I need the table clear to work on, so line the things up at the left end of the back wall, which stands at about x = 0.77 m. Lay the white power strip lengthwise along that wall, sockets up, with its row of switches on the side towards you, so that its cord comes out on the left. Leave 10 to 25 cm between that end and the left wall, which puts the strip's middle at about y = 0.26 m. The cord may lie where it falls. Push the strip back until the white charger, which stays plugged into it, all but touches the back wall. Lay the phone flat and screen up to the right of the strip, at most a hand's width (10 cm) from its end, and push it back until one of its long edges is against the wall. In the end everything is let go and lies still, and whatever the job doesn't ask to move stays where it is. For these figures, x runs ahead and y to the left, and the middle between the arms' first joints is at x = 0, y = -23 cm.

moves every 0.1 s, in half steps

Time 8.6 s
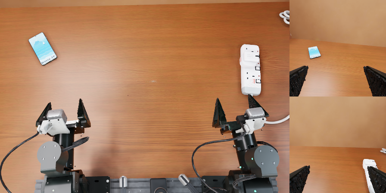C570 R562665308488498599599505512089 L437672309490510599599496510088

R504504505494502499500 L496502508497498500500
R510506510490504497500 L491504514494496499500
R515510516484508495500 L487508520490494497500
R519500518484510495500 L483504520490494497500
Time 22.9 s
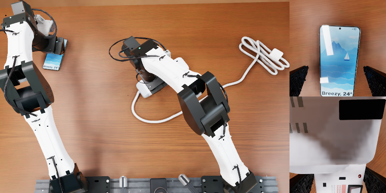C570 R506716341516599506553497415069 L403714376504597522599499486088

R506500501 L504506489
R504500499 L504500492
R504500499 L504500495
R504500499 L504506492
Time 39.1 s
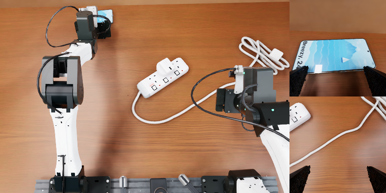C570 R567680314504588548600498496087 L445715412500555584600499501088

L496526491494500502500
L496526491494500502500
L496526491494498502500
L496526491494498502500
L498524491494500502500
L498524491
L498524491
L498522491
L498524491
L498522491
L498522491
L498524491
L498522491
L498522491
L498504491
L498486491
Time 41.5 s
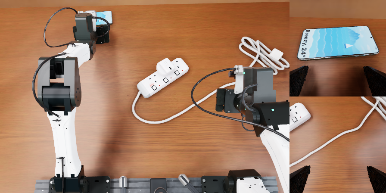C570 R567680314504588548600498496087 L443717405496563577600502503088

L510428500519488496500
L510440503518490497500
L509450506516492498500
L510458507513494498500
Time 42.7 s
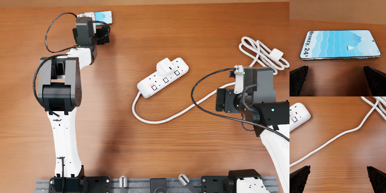C570 R567680314504588548600498496087 L442717406494557582600501507088

L513490498
L513490498
L513490498
L513490498
L513490498
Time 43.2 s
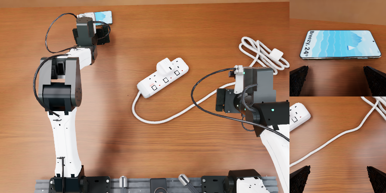C570 R567680314504588548600498496087 L442717405493557582600500508088

L512490499
L512490499
L512490499
L512490499
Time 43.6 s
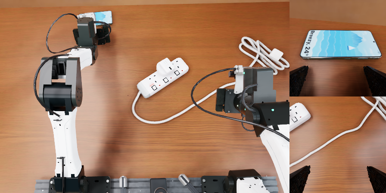C570 R567680314504588548600498496087 L442717405492557582600500510088

L512490499
L510490500
L510490500
L510490500
L510492500
L510492500
L507492500
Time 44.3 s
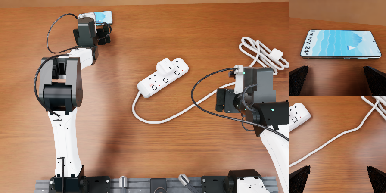C570 R567680314504588548600498496087 L442717405492557582599500510088

L508492501
L507492502
L505492504
L504492502
L504492502
L504492502
L502492503
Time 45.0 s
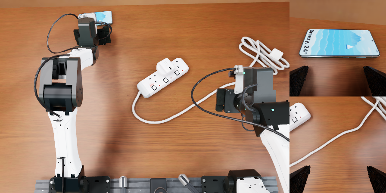C570 R567680314504588548600498496087 L443717405492557582600500509088

L502492503
L502492503
L500492503
L500492503
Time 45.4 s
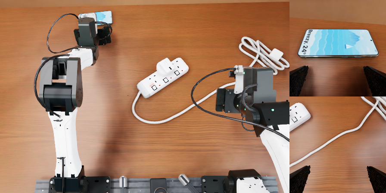C570 R567680314504588548600498496087 L443717405493558581600500509088

L500494503
L498492504
L499502506
L502514509
L502518516
L500522523
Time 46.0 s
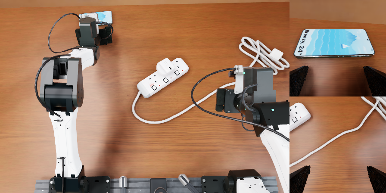C570 R567680314504588548600498496087 L445717405494557582600500507088

L491522532501498502500
L485522536
L483522538500498500500
L481522537500500500500
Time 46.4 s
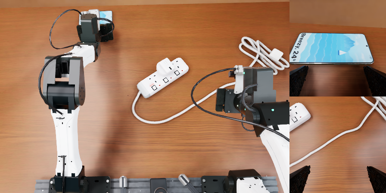C570 R567680314504588548600498496087 L446717410496557582600500505088

L478522537
L477522535500500500500
L476522528
L474522525500498500500
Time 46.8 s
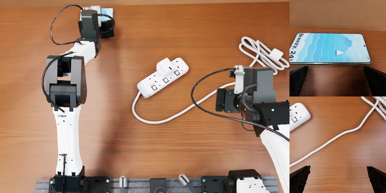C570 R567680314504588548600498496087 L448717414499557582600500501088

L468522524
L467522525500498500500
L466522521
L463518521
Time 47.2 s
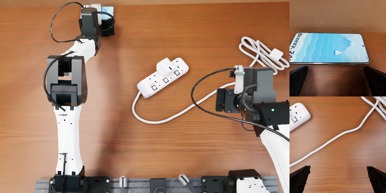C570 R567680314504588548600498496087 L448717416501558582600500498088

L463516523503494500500
L461516522503494500500
L462516516503492500500
L461516512500492500500
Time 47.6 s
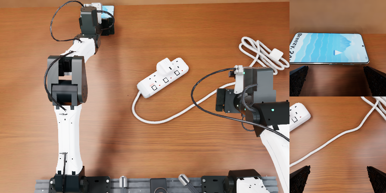C570 R567680314504588548600498496087 L449717417502557582600500497088

L461516512500492500500
L461516512502492499500
L460516513503490500500
L463516508500490500500
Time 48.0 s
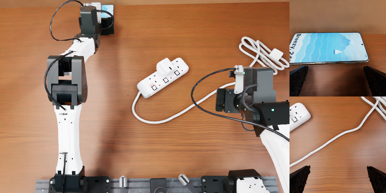C570 R567680314504588548600498496087 L448717417503557582600500497088

L466516508500492500500
L466516508503492500500
L466516508503490500500
L465518507502490499500
L465516507502490499500
L465518507503492500500
L466516508503492500500
L465518507500492500500
L465518507500490500500
L466516508503492500500
L466498498503492500500
L465482487502490499500
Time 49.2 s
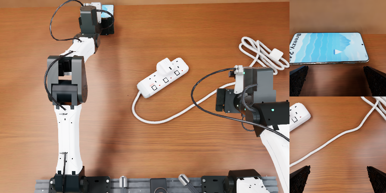C570 R567680314504588548600498496087 L448717417503557582600500497088

L475464467498494501500
L483444448492496503500
L524436422482508506500
L563426405477520510500
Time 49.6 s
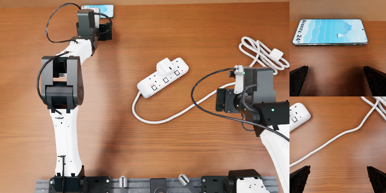C570 R567680314504588548600498496087 L447717406502567574600501496088

L593416397478530514500
L618408398480538513500
L624404399482542513500
L617408399482544513500
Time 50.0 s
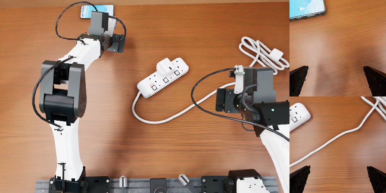C570 R567680314504588548600498496087 L465711386510583555597505475088

L608414398482544513500
L607420396480546513500
L609422395480548513500
L612418403484550512500
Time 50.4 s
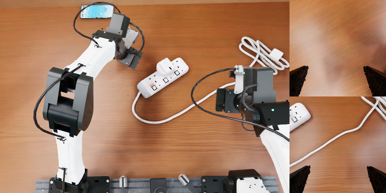C570 R567680314504588548600498496087 L481708363513595529587504451088

L616406415489552508500
L617400416492554506500
L604406432495548504500
L591418441498544501500
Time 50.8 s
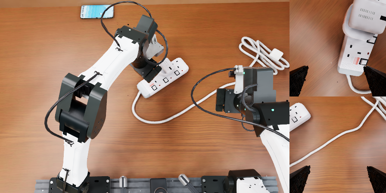C570 R567680314504588548600498496087 L497700346511599510570499428088

L568432461503532500500
L551450471503524500500
L532462489504514499500
L521472502506508498500
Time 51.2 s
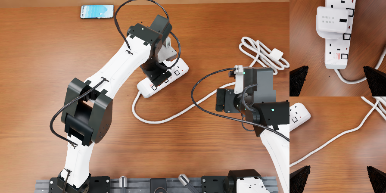C570 R567680314504588548600498496087 L504694340511599506560498420088

L512480506506504495500
L510486507505502496500
L508486504
L508486504
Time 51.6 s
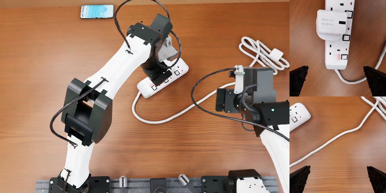C570 R567680314504588548600498496087 L504694340512599507559498419088

L508488504
L507490502
L506492501
L503494500
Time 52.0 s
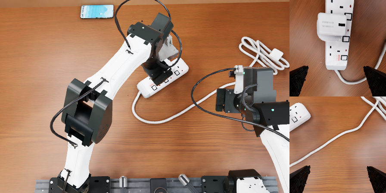C570 R567680314504588548600498496087 L505693341512599507559499419088

L503496500
L501496502
L501496502
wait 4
L504516502500504500500
L508534504500508500500
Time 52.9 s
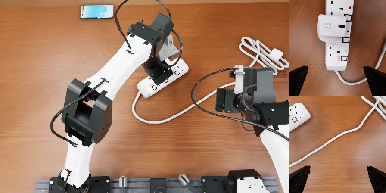C570 R567680314504588548600498496087 L506693342513599509559500419088

L507558502500508500500
L500586493495506504500
L490602483490504507500
L487598480489502508500
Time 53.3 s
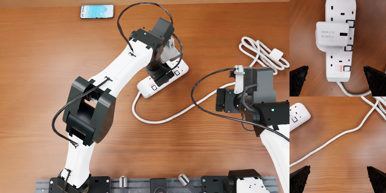C570 R567680314504588548600498496087 L508700344516598512557501418088

L487584480490502507500
L488572481490502507500
L488564484492502506500
L488560484492502506500
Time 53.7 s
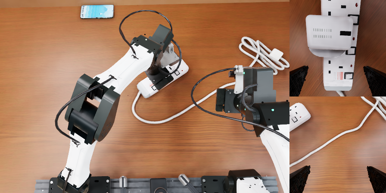C570 R567680314504588548600498496087 L508707343515598512557501418088

L487558482492502506500
L487552482490502507500
L487550482490502507500
L488550484492502506500
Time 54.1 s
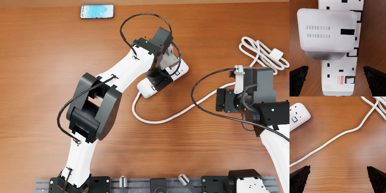C570 R567680314504588548600498496088 L508710343515598511557501418088

L488550484494502505500
L487548482492502506500
L486544481490502507500
L487540482492502506500
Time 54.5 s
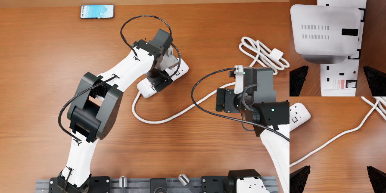C570 R567680314504588548600498496088 L508712343515598511557501418088

L487536482492502506500
L487534482492502506500
L487534482492502506500
L487534482492502506500
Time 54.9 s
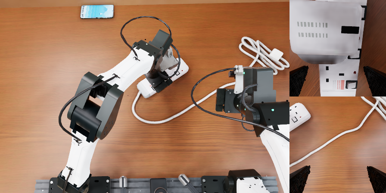C570 R567680314504588548600498496088 L507714342514598510556500417088

L489528486494502505500
L494518492
L499506498
hold
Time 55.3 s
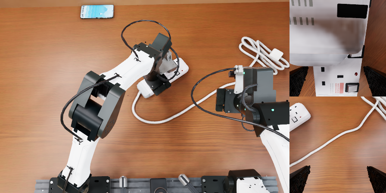C570 R567680314504588548600498496088 L506717341513599508556499417088

hold
hold
L498500501500498500460
L498500501500498500460
L498500501500498500460
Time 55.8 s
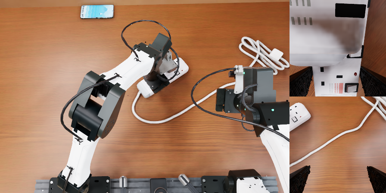C570 R567680314504588548600498496088 L506717341513599508556499417069

L498500501500498500460
L497500500500498500460
L490472500
L482446499
L436444498502502499490
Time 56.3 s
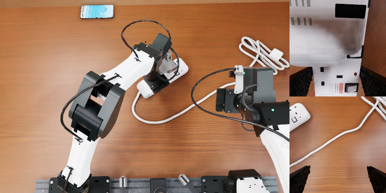C570 R567680314504588548600498496088 L505716340512599506556498417069

L389442499
L348444505508506497490
L333446511512508499490
L337448513515512496490
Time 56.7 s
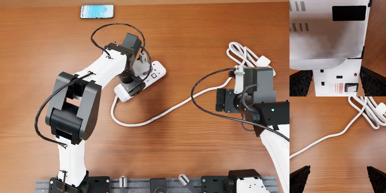C570 R567680314504588548600498496088 L481716336511599500558494419069

L346448512516518495490
L350446511516520495490
L351446512518520494490
L353446511518522494490
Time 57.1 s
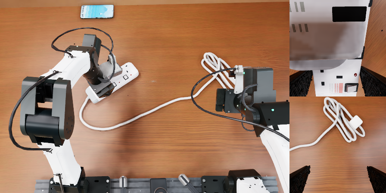C570 R567680314504588548600498496088 L454715335512599500557493418069

L353448511518522494490
L352448509518522494490
L350450511519522496490
L349450516520522497490
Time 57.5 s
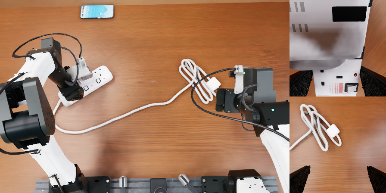C570 R567680314504588548600498496088 L428714332514599499554491416069

L345452527522524499490
L342462527519524498490
L342470520516522498490
L339470516516522501490
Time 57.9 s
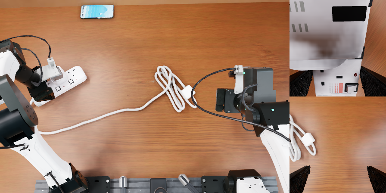C570 R567680314504588548600498496088 L402713331517599500550491414069

L336466519517520502490
L333464518518520504490
L329466516518520504490
L357482513516518505490
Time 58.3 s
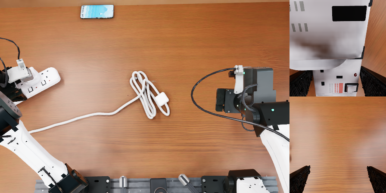C570 R567680314504588548600498496088 L376714331519598500547492412069

L384496513516516508490
L436506511512514506490
L467512513511512504490
L482508509510508503490
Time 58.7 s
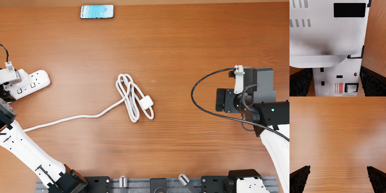C570 R567680314504588548600498496088 L367716332517599503543495410069

L485506506508506501490
L491504502504506499490
L493502500503504498490
L493502500504504499490
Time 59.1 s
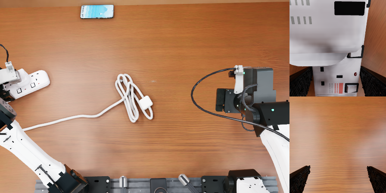C570 R567680314504588548600498496088 L366717333516599503542496409069

L493502500504504499490
L494502499
L496502501
L496502501
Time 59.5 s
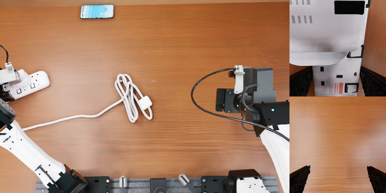C570 R567680314504588548600498496088 L366717332516599504540497408069

L496502501
L496500501
hold
hold
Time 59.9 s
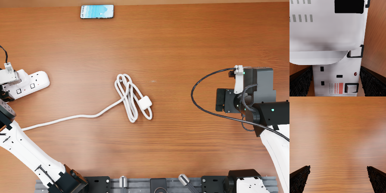C570 R567680314504588548600498496088 L366717333517598505540498408069

hold
hold
hold
hold
L500500500500498500521
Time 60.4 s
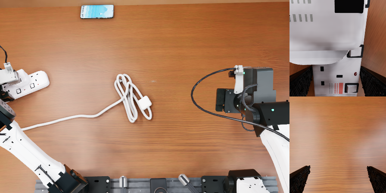C570 R567680314504588548600498496088 L365717333517598505540498408070

L500500500500500500521
L500500500500500500517
L503492500
L504492502
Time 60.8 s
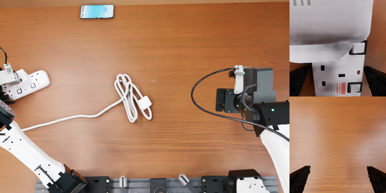C570 R567680314504588548600498496088 L365718332517598505541498409088

L504492502
L504464502
L504436502
L504410505506488508500
L503398508514478515500
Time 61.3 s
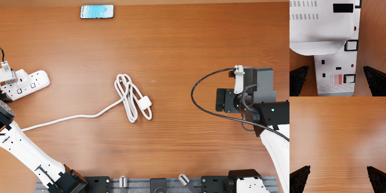C570 R567680314504588548600498496088 L366713332518598505542497409088

L517412502523454520500
L527426499531436524500
L543450487535422516500
L554470485538416507500
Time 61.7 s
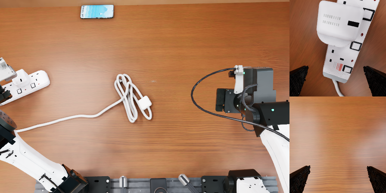C570 R567680314504588548600498496088 L366704332496596527564523427088

L558484484543414497500
L558486484548416491500
L555486483555418483500
L555486486560422480500
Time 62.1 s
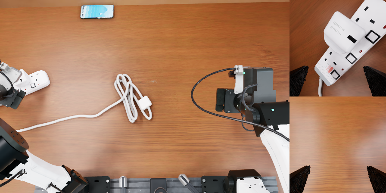C570 R567680314504588548600498496088 L372704331477584549584542467088

L556488485565428473500
L558492484567432466500
L556496485571438461500
L555498486575444456500
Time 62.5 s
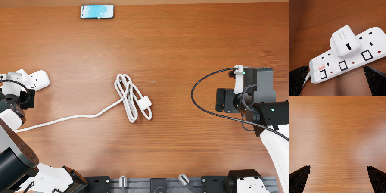C570 R567680314504588548600498496088 L377703331462562569591540513088

L551502491577454452500
L548506494577460449500
L534522512567472452500
L524542522552482456500
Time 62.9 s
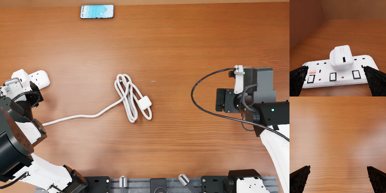C570 R567680314504588548600498496088 L381699334455532584590516542088

L504540535536490468500
L491530544526494481500
L480510550521496492500
L481498547519496498500
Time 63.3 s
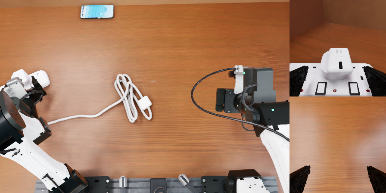C570 R567680314504588548600498496088 L380705341456523587590502545088

L489498528512496499500
L497498512506496498500
L499494506
L499492506
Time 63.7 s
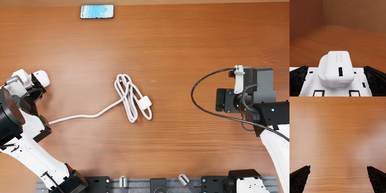C570 R567680314504588548600498496088 L379705343456522587590501544088

L499492506
L501492504
L498494501
L497494500
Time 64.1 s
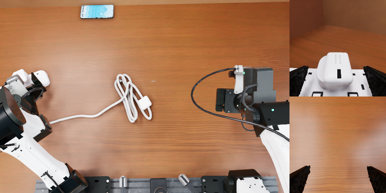C570 R567680314504588548600498496088 L379705343456521587589500545088

L497496500
hold
hold
L501496502
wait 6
